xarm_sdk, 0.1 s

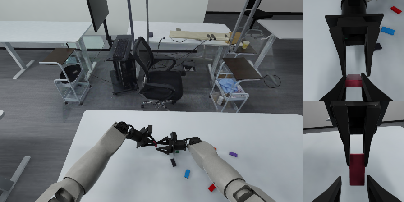R 560 20 80, 0 100 -9, 100 -1 -9, 36. L 567 46 105, -6 -82 -57, -100 3 7, 20. Base. Camera 159 61 887, 68 0 -73, 0 -100 0
right.set_servo_cartesian([560.1, 19.8, 79.6, -135.6, -82.9, 45.4])
right.set_gripper_position(340)
left.set_servo_cartesian([566.6, 46.1, 105.2, 173.2, -55.3, -86.1])
left.set_gripper_position(189)
base.move(0.0, 0.0, 0.0)

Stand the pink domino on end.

right.set_servo_cartesian([560.9, 19.4, 80.3, -136.7, -83.0, 46.6])
right.set_gripper_position(354)
left.set_servo_cartesian([566.3, 44.9, 105.8, 173.2, -55.3, -86.1])
left.set_gripper_position(132)
